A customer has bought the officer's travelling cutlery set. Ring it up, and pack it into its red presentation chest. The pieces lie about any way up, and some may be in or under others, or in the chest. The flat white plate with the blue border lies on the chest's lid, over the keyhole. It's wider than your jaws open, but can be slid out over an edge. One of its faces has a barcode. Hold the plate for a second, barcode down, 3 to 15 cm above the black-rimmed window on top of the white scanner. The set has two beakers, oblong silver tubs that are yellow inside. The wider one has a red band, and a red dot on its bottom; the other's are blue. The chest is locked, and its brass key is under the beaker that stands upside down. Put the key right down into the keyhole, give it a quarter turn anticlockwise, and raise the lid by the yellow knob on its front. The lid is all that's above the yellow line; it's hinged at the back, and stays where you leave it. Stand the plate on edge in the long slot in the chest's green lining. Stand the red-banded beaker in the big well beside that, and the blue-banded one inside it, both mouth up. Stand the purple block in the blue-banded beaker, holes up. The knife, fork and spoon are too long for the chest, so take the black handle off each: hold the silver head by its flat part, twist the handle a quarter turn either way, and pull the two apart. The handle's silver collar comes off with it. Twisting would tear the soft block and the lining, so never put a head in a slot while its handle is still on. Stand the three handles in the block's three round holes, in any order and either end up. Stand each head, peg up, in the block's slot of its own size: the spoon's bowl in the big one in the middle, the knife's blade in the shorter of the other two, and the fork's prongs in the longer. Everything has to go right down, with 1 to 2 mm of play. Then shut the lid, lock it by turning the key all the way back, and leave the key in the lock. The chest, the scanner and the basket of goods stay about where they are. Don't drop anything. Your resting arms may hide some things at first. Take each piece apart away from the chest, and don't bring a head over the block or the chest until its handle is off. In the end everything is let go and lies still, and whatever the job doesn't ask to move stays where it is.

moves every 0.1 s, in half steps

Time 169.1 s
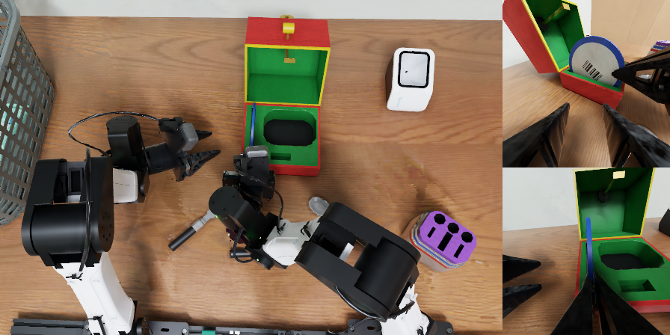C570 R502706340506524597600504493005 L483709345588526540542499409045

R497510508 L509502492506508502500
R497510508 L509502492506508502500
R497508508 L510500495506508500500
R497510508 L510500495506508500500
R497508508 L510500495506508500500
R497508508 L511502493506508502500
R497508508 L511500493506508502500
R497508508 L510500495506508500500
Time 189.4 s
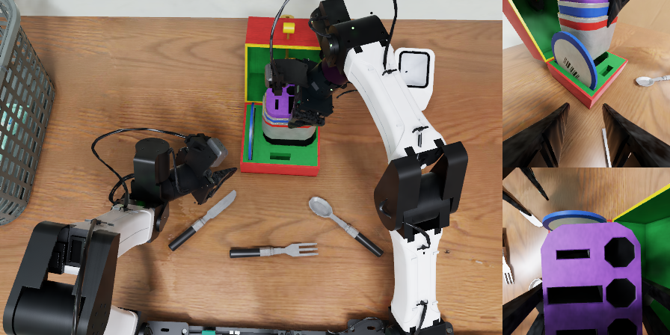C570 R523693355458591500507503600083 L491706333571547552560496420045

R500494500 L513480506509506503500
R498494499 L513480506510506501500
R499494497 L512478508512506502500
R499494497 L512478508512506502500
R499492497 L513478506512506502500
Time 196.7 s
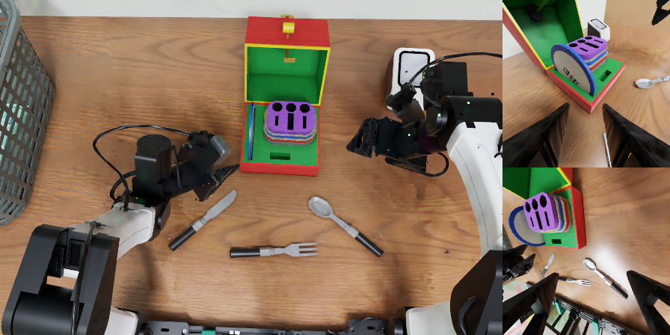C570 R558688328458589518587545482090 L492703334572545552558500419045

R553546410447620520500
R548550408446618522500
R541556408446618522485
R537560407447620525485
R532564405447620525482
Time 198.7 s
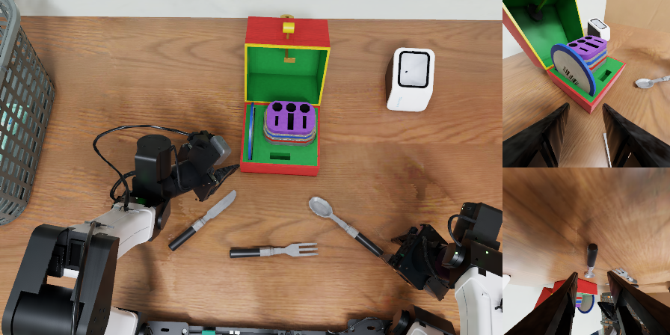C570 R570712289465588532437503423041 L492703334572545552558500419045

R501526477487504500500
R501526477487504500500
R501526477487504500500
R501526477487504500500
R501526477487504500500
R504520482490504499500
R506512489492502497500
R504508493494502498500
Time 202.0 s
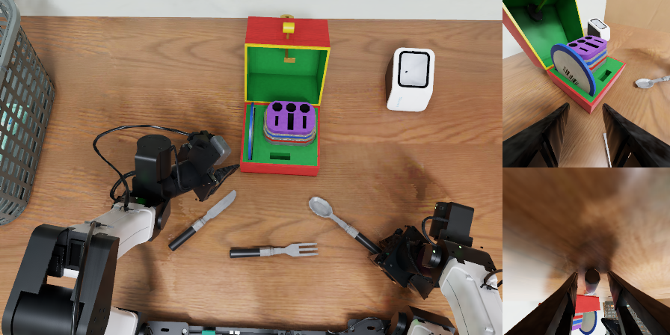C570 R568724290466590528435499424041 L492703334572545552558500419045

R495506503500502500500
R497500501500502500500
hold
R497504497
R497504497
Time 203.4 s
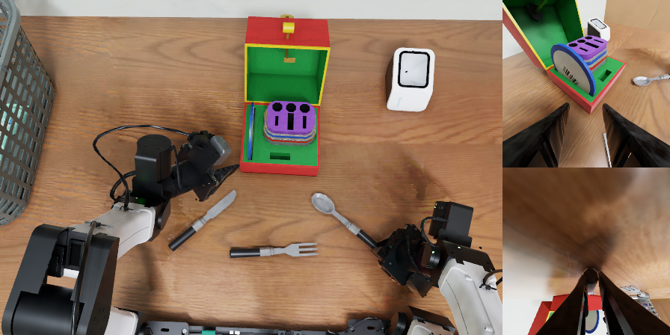C570 R568724291467590529434500425016 L492703334572545552558500419045

R496504494497498501484
R497478495 L477490494501498503500
R497452497500496500490 L451482488501498504500
R489436532523470489490 L418452479507496511500
R488426580551446479490 L397424474516494514500
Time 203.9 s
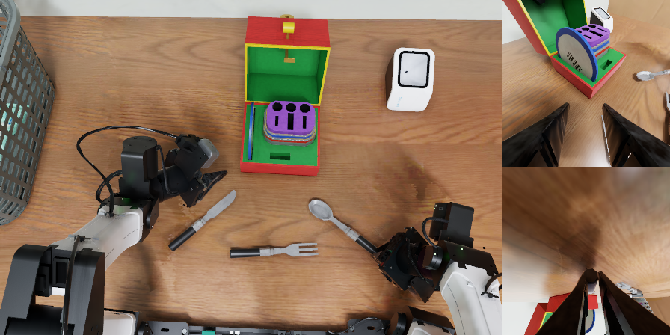C570 R567720290466590527438500422017 L484703329569553550561496421045

R472424602569422470490 L418404454526494517500
R459424604577410467490 L447400438530496518500
R442418599582402464490 L477404423528494518500
R433410594584402463490 L488422416523490520500
R421400585587402462490 L505440417516486522500
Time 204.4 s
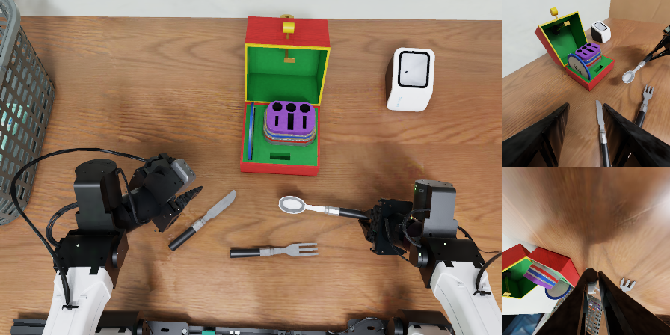C570 R557710307462579548492549413017 L477682313562551559563513423045

R413392578591402461490 L520448422511482523500
R402384566594406460490 L530462449509480518500
R395376556597408461490 L530464479509474511500
R387368540601412462490 L532472500507470504500
R384360531605414463490 L532482506504468501500
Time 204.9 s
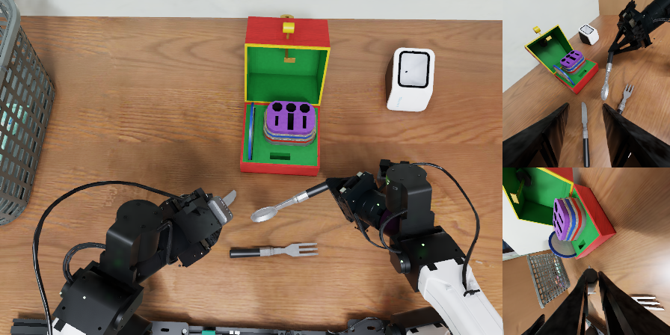C570 R538693318445557561546582465017 L490675300559553560558523422045

R380354511608418467490 L524482516505470497500
R378348499612422468490 L518484523503470497500
R384346482611430472490 L502488524503474499500
R389340471611436478490 L493486521503478497500
R411356470594450485490 L485484518506482496500
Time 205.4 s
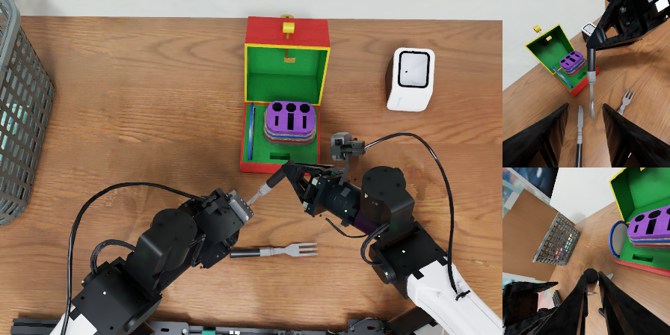C570 R515670316424527559558569543017 L495675300554554564564523427045

R430372470580462489490 L489482515506486496500
R457418477553476492490 L492482512506490496500
R476452484533484496490 L492484510506492496500
R486464491520490498490 L492484510506492496500
R488466492515492501490 L492484510505492497500
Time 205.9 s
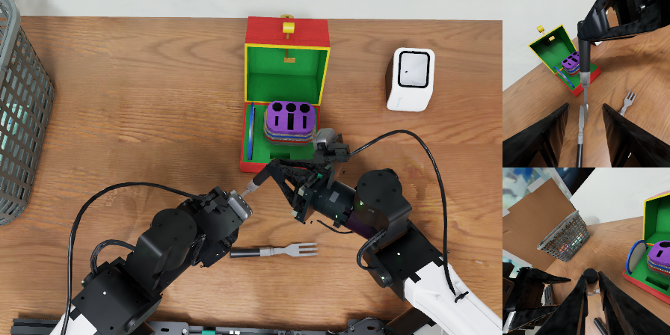C570 R510663314419519555556555563017 L495675301553554565565523428045

R488466492512492502490 L492486510503492497500
R488466492512492502490 L492484510505492497500
R488466492511492504490 L492484510505492497500
R488466492511492504490 L493486508505492497500
R488466492511492504490 L493486508505492497500
R488466492509492503490 L492486510503492497500
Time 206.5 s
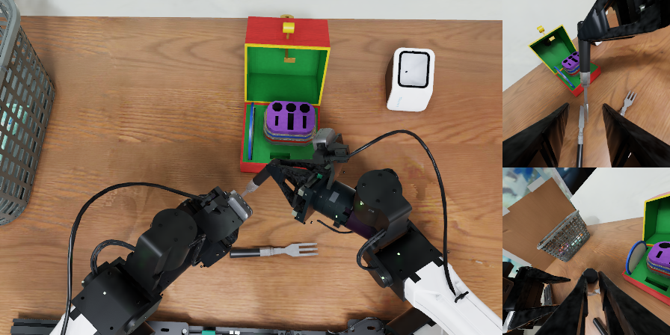C570 R510663314419519555556554563017 L495675301553554566565524428045

R488468492509492503490 L492486510503492497500
R488466492511492504490 L492484510503492497500
R488466492511492504490 L493486508503492497500
R488468492509492503490 L493486508503492497500
R488468492509492503490 L491488508503492497500
R488466492509492503490 L491488508503492497500
R488466492511492504490 L491488508503492497500
R488466492511492504490 L491488508503492497500
R488468492509492503490 L491488508503492497500
R488468492509492503490 L493490508503492497500
R488468492509492503490 L494492506503494499500
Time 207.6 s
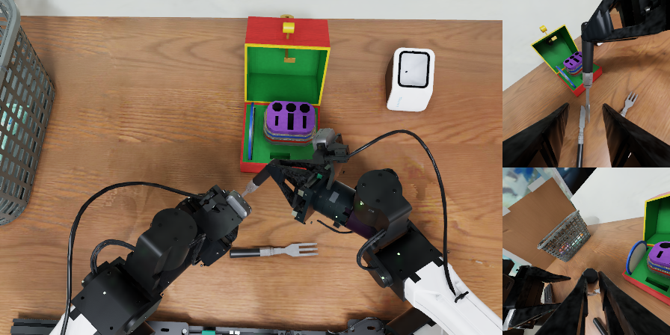C570 R510663314419519555556554563017 L494674302552554567567523430045

R488466492509492503490 L496494505
R488466492511492504490 L499494504
R489468494509494503490 L499494504
R489468494509494503490 L499494504
R489468494509494503490 L499494502
R491468495509494503490 L499494502
R491468495509494503490 L499494502
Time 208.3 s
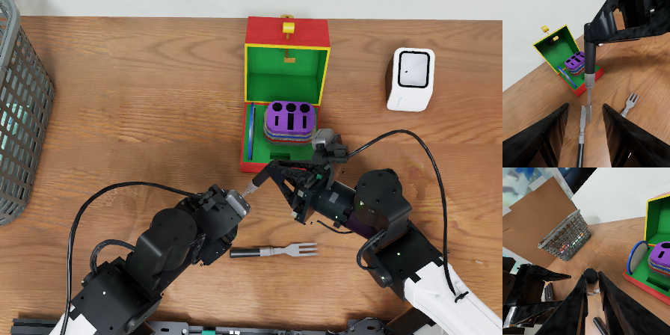C570 R510663313418519554555554564017 L494674302551553567568523430045

R491468495509494503490 L499494502
R491468495509496503490 L499494502
R491468495509496503490 L499496502
R492468497509496503490
R494468498509498503490
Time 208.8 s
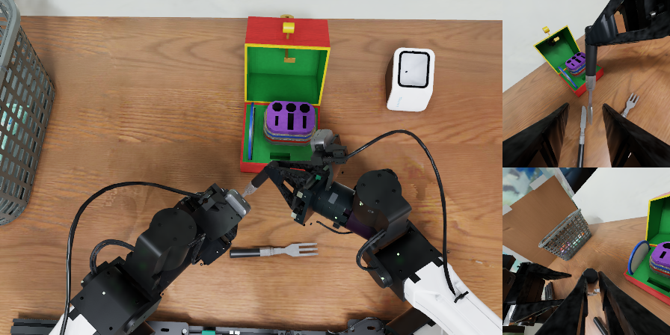C570 R509663313418519554554553565017 L494674302551553568568524431045

R494468498509498503490
R494468498508498503490
R494468498507498504490
R494468498509498505490
R494470498507498504490
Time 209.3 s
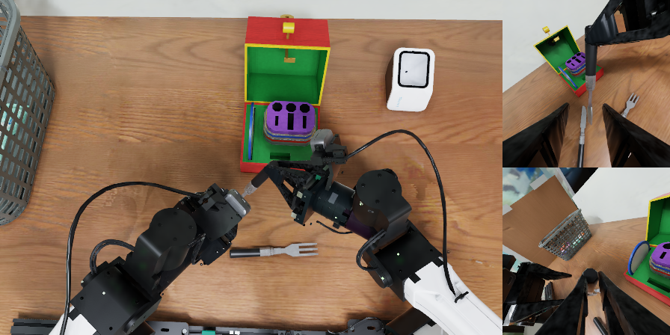C570 R509663313418519553554553565017 L494674302551553568568524431045

R494470498507498504490
R494470498507498504490
R494470498507498504490
R494470498507498504490
R494470498507498504490
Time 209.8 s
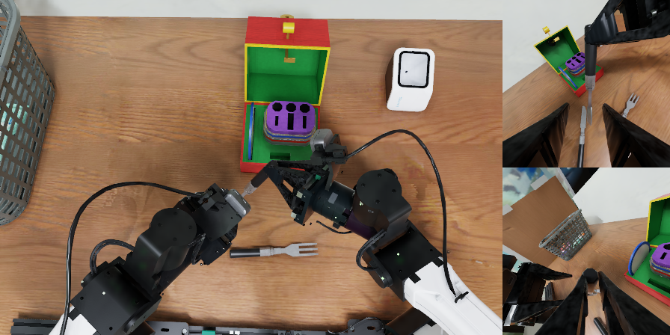C570 R509662313417518553554553565017 L494674302551553568568524431045

R496472499508498503490
R498480499506498502490
R498488499
R498496499
R498496499
R498496499 L501530504495498503500
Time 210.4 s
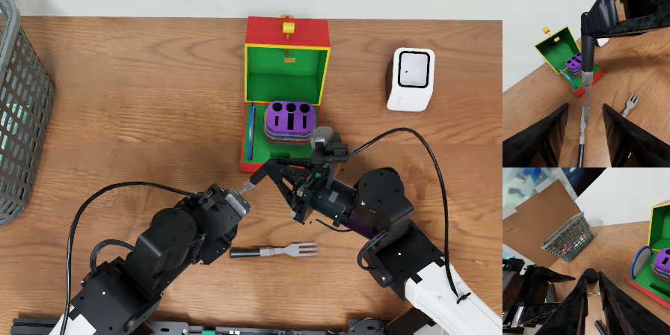C570 R509660313417516553553552567017 L494673302551552568568524431045

R498496499 L502556507492498506500
R498496499 L499564504489498507500
R498496499 L499576504486498510500
R498496499 L503564509489498507500
L508556513492498506500
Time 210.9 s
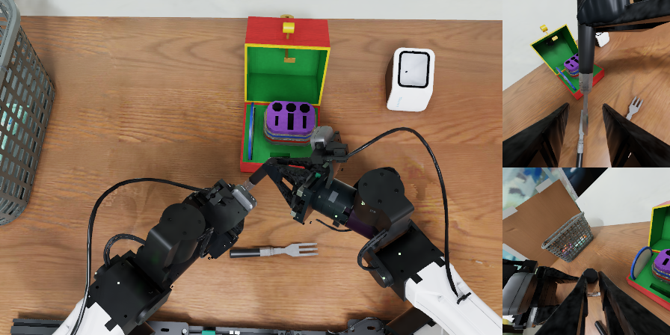C570 R509660313417516553553552567017 L497677306551552568569523431045

L508560513489500507500
L503552505491500508500
L499522502495500503500
L503490503501500498500
L501490503
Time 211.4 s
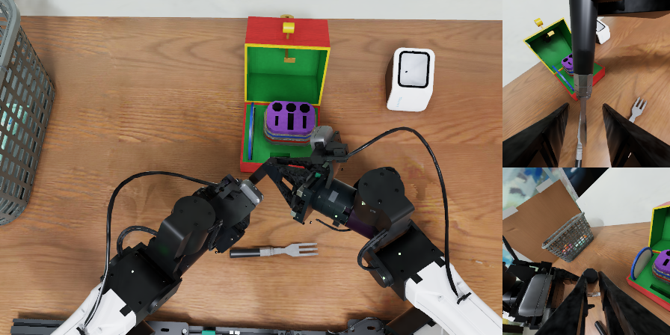C570 R508659313417516553553552567017 L499680308550554568569523431045

L501492503
hold
hold
hold
L500502500500500500460
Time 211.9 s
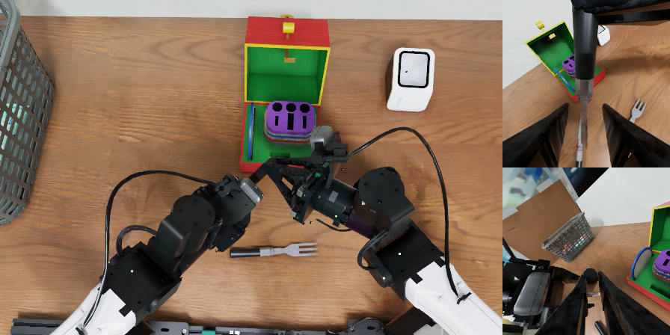C570 R508659313417516553553552567017 L499680308551553568569523431034

L500500500500500500460
R500500500502498501490 L500502500496506499478
R500502500504494501490 L501502498492512497495
R501502498503490503490 L501502496489518496495
R499508496503486503490 L504508493486524497500
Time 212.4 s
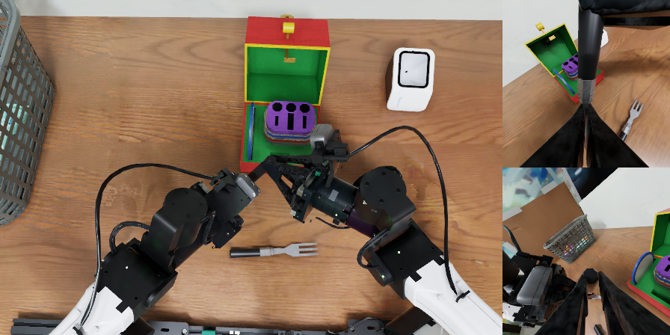C570 R508657313415513552551549571017 L499678309555553565567519428005

R500514494503484503490 L505512491484530497495
R501518492503482503490 L506516489482534496496
R502520488501480503490 L508518484479538495496
R503524486501478503490 L509522480475540494496
R503524486503478503490 L509522480473544491496
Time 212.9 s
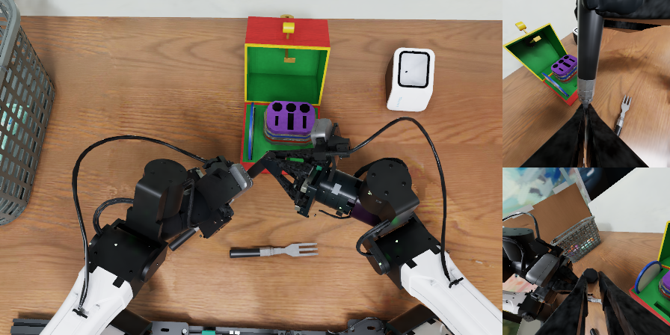C570 R508656314411507544542545579017 L498677310567556549554509416005

R503524484503476503490 L510522478473544491496
R501524484503476503490 L508522475473546491496
R502522482505474504490 L508520475474546489496
R502520482506474502490 L508518475475546487496
R504518480506476502490 L508516475475546485496
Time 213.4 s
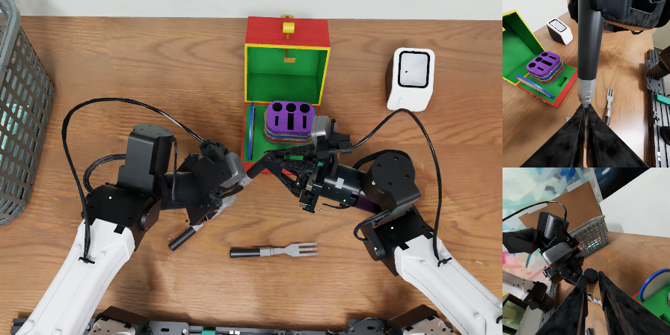C570 R508658314405502532530541586017 L498678309578559521532491406005

R504514482506476502490 L510514478478544484496
R503514484507478504490 L509512480480542485496
R503514484505478504490 L506512481482540485496
R503514486503480503490 L508510484486538485496
R504514489504484501490 L507510485488534485496
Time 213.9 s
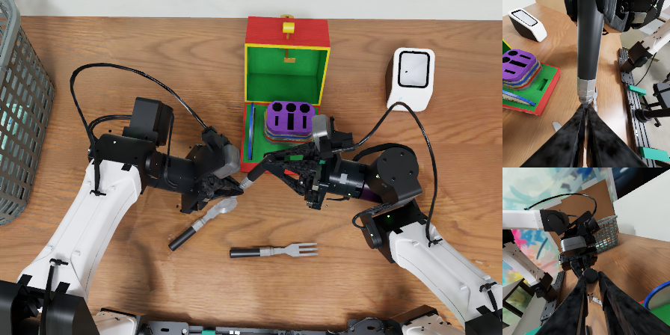C570 R508658313402496519517536592017 L498678308584554493509474404005

R503510491504486501490 L506508487490530486496
R504508493504488501490 L507506492492526487496
R503508497501490503490 L506506494494524487496
R503508499497494501490 L506506496497516489496
R502508501 L506506496499510489496
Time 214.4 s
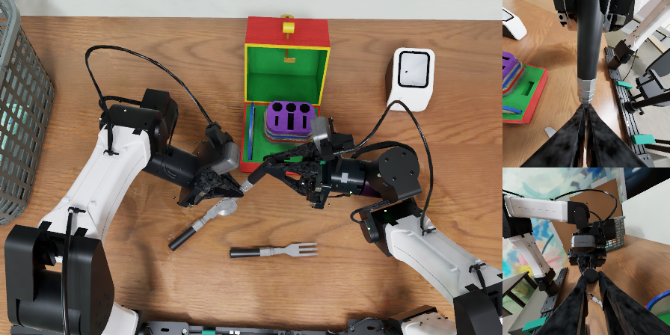C570 R508659312401494512510531594017 L499679307584550478495468405005

R502504501 L506502496499506491496
R504502501 L506502496498504493496
R503502503 L506502496498502493496
R503504503 L505502497498502493496
R503502503 L504502495496502494496
R503504503 L504502495496502494496
R503504503 L506502496496500492496
R503504503 L505502497496500492496
R503504503 L504502495496500494495
R503504503 L504500495496500494495
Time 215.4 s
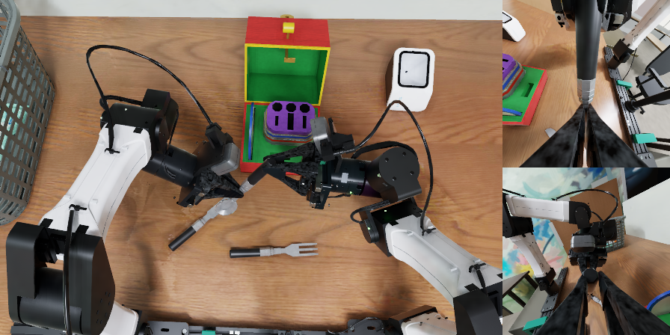C570 R508659312401494512509531594017 L499679307584550478493469405005

R503504503 L504502493496502494495
R501504503 L504502495496502494495
L504502495496500494495
L504502495496500494495
L504502495496500494495
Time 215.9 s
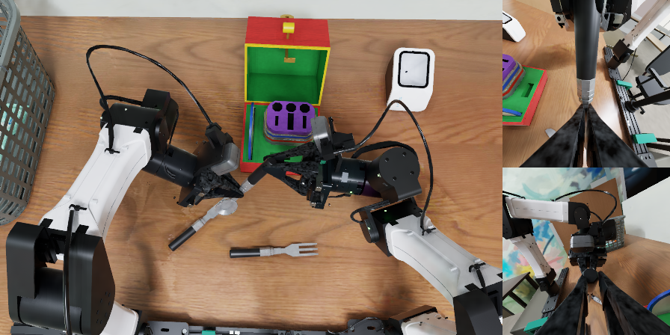C570 R508659312401494512510533594017 L499679307584550478493469405005

L504502495496502494495
L504502495496502494495
L504502495496500494495
L505502497496500494495
L504502495496500494495
L504502495496500494495
L504502495496500494495
L504502495496500494495
R502498501502500501490 L503506492495502496495
R503492503506502502490 L499512491494502500495
R503486505509502503490 L495518490491504503495
R504480506511502504490 L492524491490506505495
R506474508511508504490 L491530491494502511495
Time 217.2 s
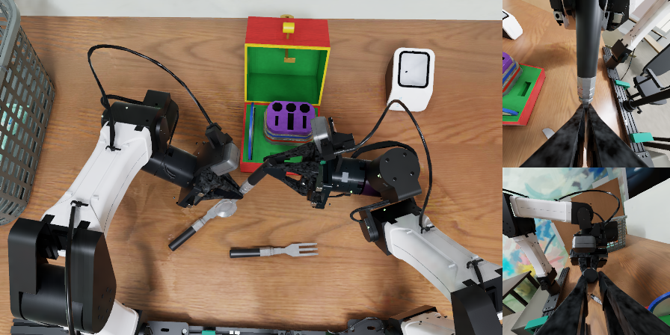C570 R508659312401494511508532594017 L498679306583550476493466406005

R506468513511512504490 L488534492500498513495
R506464513515510505490 L485532487496502513495
R508460509519506506490 L484528478487508513495
R506456506517508506490 L485528480492504512495
R507462511511512504490 L489528488501498509495
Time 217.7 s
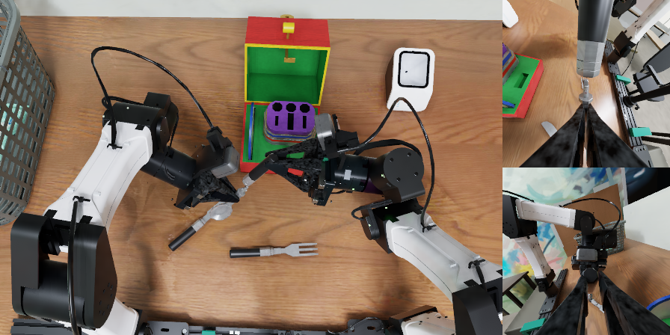C570 R509656312401492512509529595017 L497683306580555475494466406005

R508474509506508502490 L493516489499500502495
R508478509508504503490 L494506481491506497495
R508482509504506501490 L496500486496502494495
R508488507500506500490 L499502496504496493495
R507490504501502498490 L501500496503498491495
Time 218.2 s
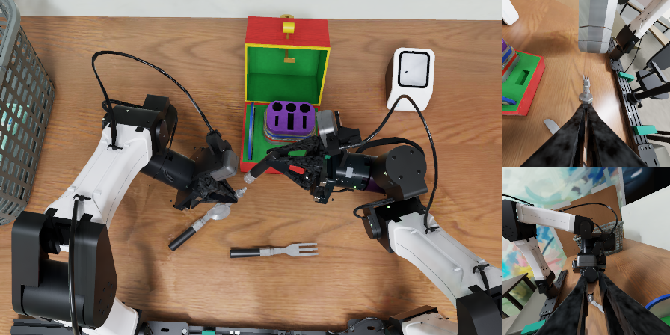C570 R509655313401492513510530595017 L496686306579556475494467406005

R508488503503498499490 L501494485494504487495
R509484499503498499490 L502492488496502486495
R509486499499500497490 L504494495501498484495
R511486499499500497490 L504500495501496484495
R513478500503500499490 L501506484496496486495
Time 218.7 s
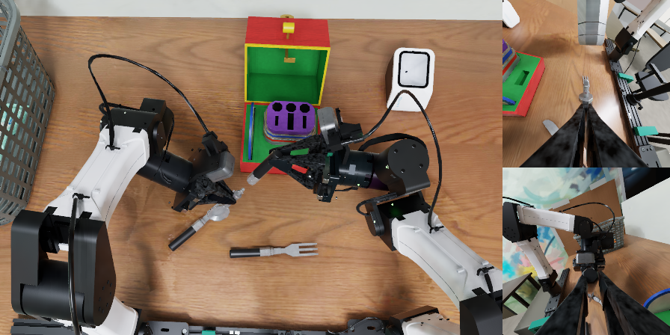C570 R511655314401495512509534594017 L495686306581553475493467406005

R513476500 L499508478494498487495
R511476499502498501490 L498506480496498488495
R509478499 L499504483497498489495
R507482498 L501496490499500489495
R505486497 L503488497502500488495
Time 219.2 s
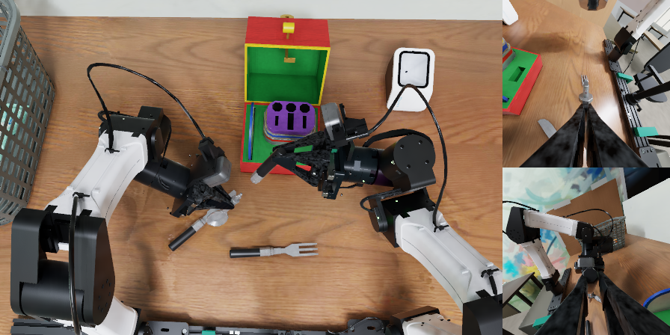C570 R512653314401495510507535593017 L494688304582551475493466406005

R504486499 L506486502504500489495
R504486499506502500490 L506488500503500491495
R504486499506504500490 L506488500501500490495
R504486501506504500490 L506488500501500492495
R504484501508504501490 L506488500501500492495
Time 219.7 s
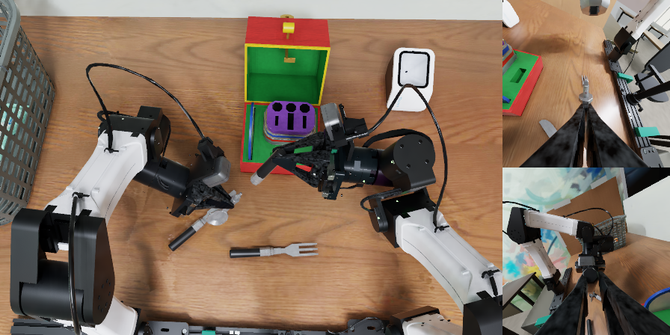C570 R512654313401495509507537593017 L494688304583551476493467406005

R504484501508504501490 L506488500501498492495
R504484501508504501490 L504488499501498492495
R504484501508504501490 L505488497501498492495
R504484501508504501490 L505488497501500492495
R504484501508504501490 L505488497501500492495
R504486501508504501490 L506488500501498492495
R503492503506504500490 L504488499501498492495
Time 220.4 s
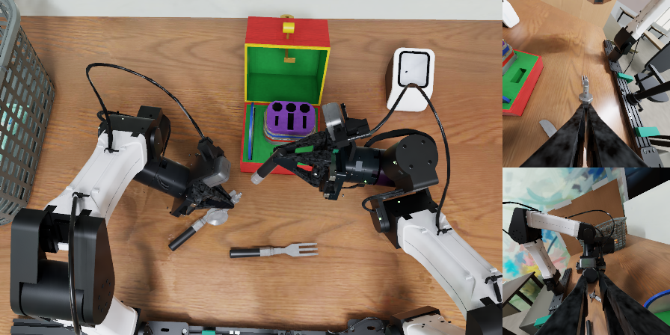C570 R512652313401495510507534594017 L494688304583551476493467406005

R503498505 L505488497501500492495
R502498507 L505488497501500492495
R503498505 L504488499501498492495
R503500505 L504488499501498492495
R503500505 L505488497501500492495
R501500504 L506488500501500492495
R501500504 L506488500501498492495
R501500504 L504488499501498492495
R501500504 L505488497501498492495
R501500504 L505488497501500492495
L505488497501500492495
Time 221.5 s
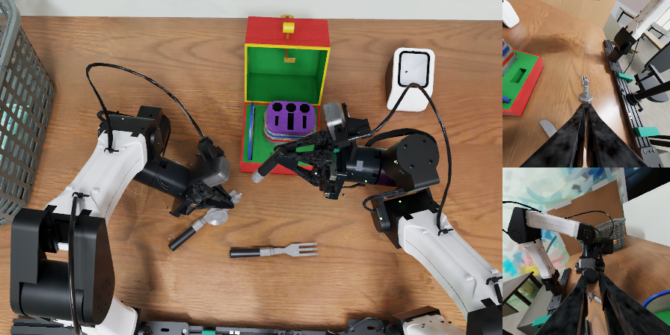C570 R512652313401495510508533594017 L494688304583551476493467406005

L504488499501498492495
L504488499501498492495
L504488499501498492495
L505488497501500492495
L505488497501500492495
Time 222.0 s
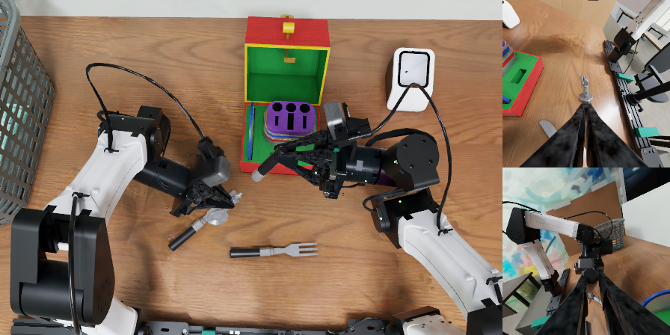C570 R512652314401495511509533594017 L494687304583550476493467406005

L504490499501500492495
L504492499500500494495
L504492499500500494495
R503504511499506496490 L503490528506496494495
R505508523501512492490 L503488560511492491495
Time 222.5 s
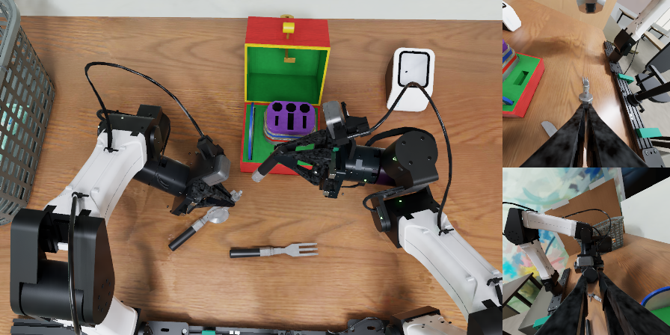C570 R512653315401497513511537592017 L494686307584550478493470405005

R510512546506526483490 L502486606518486489495
R516514566512536477490 L500486633519482487495
R523522601519556462490 L499484647519480487495
R530528630523570451490 L500484650517480487495
R535534647525578443490 L503480642517482487495
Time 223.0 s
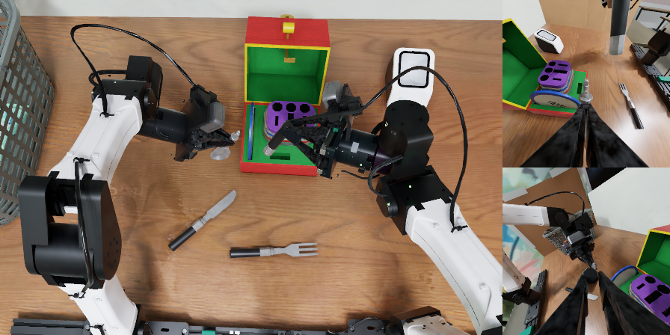C570 R516659331411519542546534582017 L494684338588548499502494400005

R538542656522582440490 L501480635515482486495
R537558647511580442490 L502480608509486486495
R540564638504578444490 L501482585504488489495
R538566608503564454490 L502498539494492492495
R535568579503550465490 L502512507487496494495
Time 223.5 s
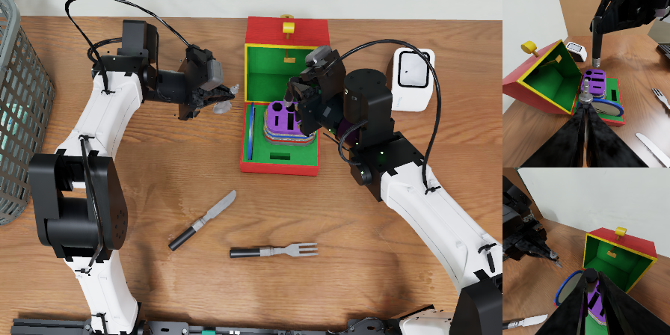C570 R522668356449541576584507553017 L494680357589544512511507401005

R526574542499532477490 L502516494485498493495
R512574521498518487490 L502516494489500494495
R501548509500508494490 L502516494489500494495
R494540500 L500518494489500496495
R491540495493498496490 L500518494489500496495
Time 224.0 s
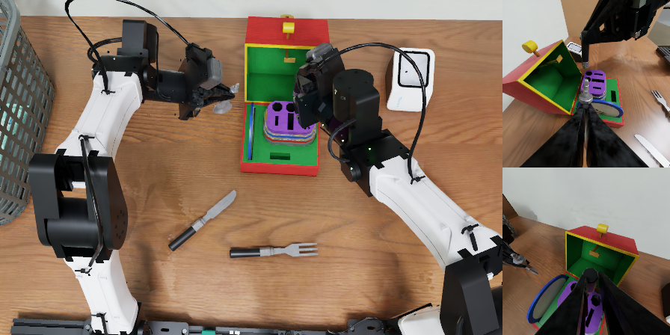C570 R525672362461541583590499543017 L494680357589543512511505401005

R487540494492496497490 L500518494491502497495
R488538492492496497490 L500518494491502497495
R488538492492496497490 L501516496493502496495
R488538492494496498490 L501510498495500496495
R488538492494496498490 L501508496495500496495
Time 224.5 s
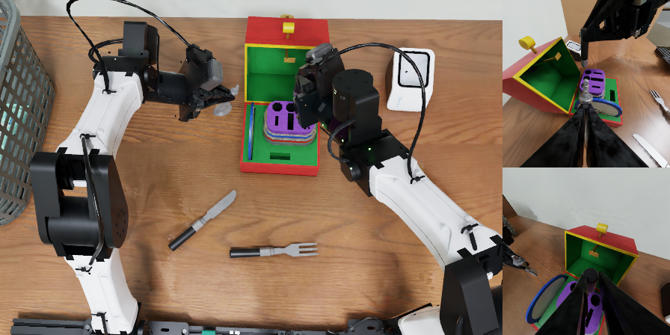C570 R525672362462541583590498543017 L494681357589543512511503401005

R488538492492496497490 L501508496495502496495
R486540491492496497490 L500510494493502496495
R486538491492496497490 L501510496493502496495
R486540491492496499490 L501508496495500496495
R488540492492496499490 L501508496495502496495
